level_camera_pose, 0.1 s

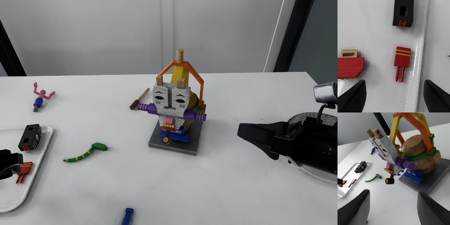R 143 278 280, -69 28 66, 69 52 50, 49. L -362 400 287, -7 85 53, 96 -8 25, 65. Camera 470, -1 65 76, 100 1 0
R536570320431528566569552550049 L409600322493585553596492525065

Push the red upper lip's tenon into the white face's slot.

R536570320431528566569552550050 L401601322493591542595494530065
